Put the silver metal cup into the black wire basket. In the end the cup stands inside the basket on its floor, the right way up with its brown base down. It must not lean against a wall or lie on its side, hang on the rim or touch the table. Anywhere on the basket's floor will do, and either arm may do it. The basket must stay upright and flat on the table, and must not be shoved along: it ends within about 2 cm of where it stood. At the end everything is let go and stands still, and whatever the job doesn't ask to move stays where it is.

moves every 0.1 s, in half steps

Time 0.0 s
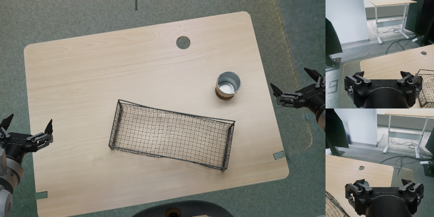C575 R585773347467557575591499541102e643728207 L416770318509559580599502487102e404723166

R491500503496504499500
R483502506492506499500
R462504511486510500500e535480566
R452510513480516499500e561446606
R442520512475514494500
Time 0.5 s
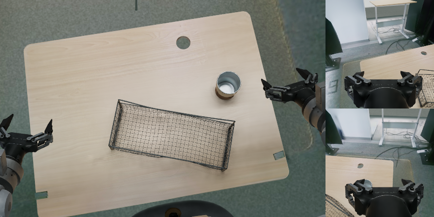C575 R578776349476568569595504530102e648725222 L416770318509559580599502487102e404723166

R437528513473516494500
R441534517472518496500e496506649
R445538518472520496500e471528637
R450542521473520494500
R446544520472520498500
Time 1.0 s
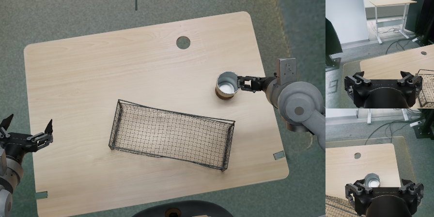C575 R566787351491585552599505510102e643731254 L416770318509559580599502487102e404723166

R449550519472522498500e427554598
R455552518470524498500e429536595
R459556514470522498500
R463558515470522498500
R468556509472520498500e457482583
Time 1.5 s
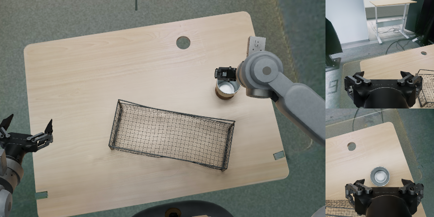C575 R555802354500596527599503488102e626740274 L416770318509559580599502487102e404723166

R478548513476518496500e474462581
R492536513487512494500
R493528509492506497500
R494516501e498486516
R498506502e504484513
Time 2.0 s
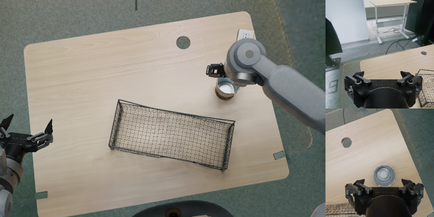C575 R552809355503598517598500480102e622735285 L416770318509559580599502487102e404723166

R504500503
hold
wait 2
R506516501
R508532499
R512560498
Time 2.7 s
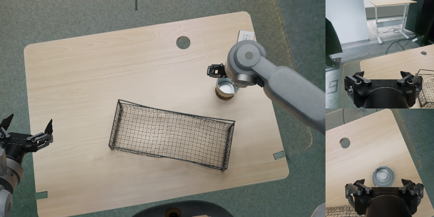C575 R553813356503598518598500480102e622735285 L416770318509559580599502487102e404723166

R510576501500500498500e503488509
R504568501e501480518
R511548506
R507530509
R500522502
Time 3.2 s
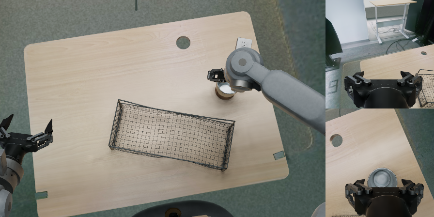C575 R555826357504598519598500480102e622733287 L416770318509559580599502487102e404723166

R496512497500500500460e502484514
R498504498500500500460e506476517
R504498503500500500460
R500498502500500500460
R500500500500500500460
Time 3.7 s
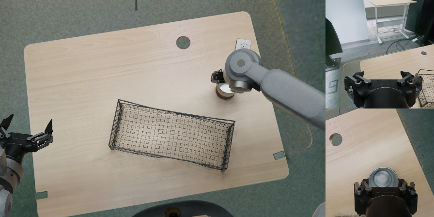C575 R555827357504598518598500480075e622731289 L416770318509559580599502487102e404723166

R500500500500500500460
R498484500
R498468500
R494436499
R493418495e520458515
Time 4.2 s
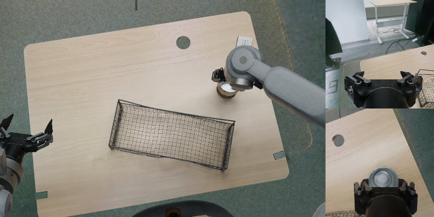C575 R554819356504598518598499479075e624728289 L416770318509559580599502487102e404723166

R480400485e521450519
R478394474
R462400458
R453408449
R443424433e499444534
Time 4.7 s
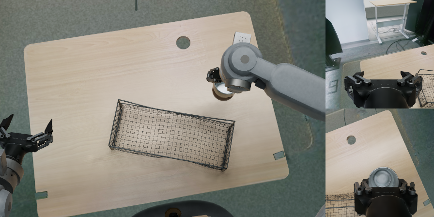C575 R546795346504598518598500478075e626719294 L416770318509559580599502487102e404723166

R438436426e493420549
R439456418
R434468415
R427488406e450458551
R429498408e438466551
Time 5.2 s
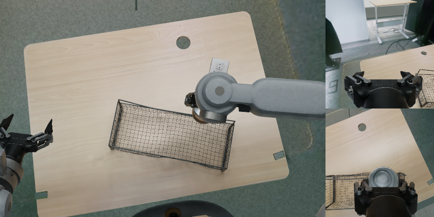C575 R530787325504598518598500478075e619706305 L416770318509559580599502487102e404723166

R437516418
R444528427
R465534448e454496523
R481534467e466482521
R495518491
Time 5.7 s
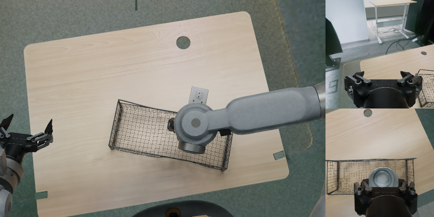C575 R521794312504598519598500480075e608704312 L416770318509559580599502487102e404723166

R498506498
hold
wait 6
R500514500
R500530500
R502558498
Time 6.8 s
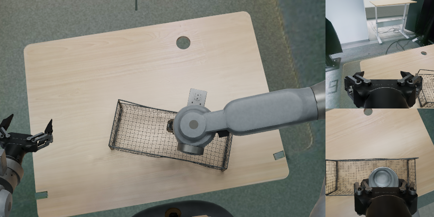C575 R520798312503598519598500480075e606706312 L416770318509559580599502487102e404723166

R502576498e488516500
R507592495e484522500
R506596499
R507586497
R505570497
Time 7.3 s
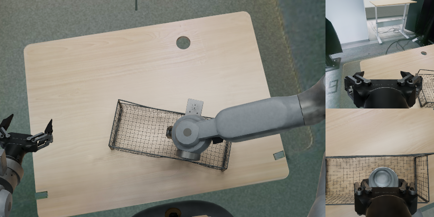C575 R520819312504598519598500480075e603713311 L416770318509559580599502487102e404723166

R504550499
R504536499
R502522500
R500516498
R500510500
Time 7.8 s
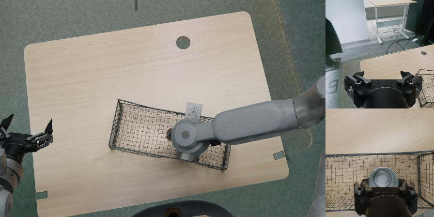C575 R520826312504598518598500480075e602716310 L416770318509559580599502487102e404723166

R502504498
hold
hold
R500500500500500500528
R500500500500500500528
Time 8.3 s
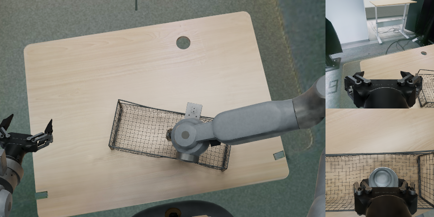C575 R520826312504598518598500480085e602716310 L416770318509559580599502487102e404723166

R502490500500500500525
R502480500500500500508
R502458500
R500442500
R498418502
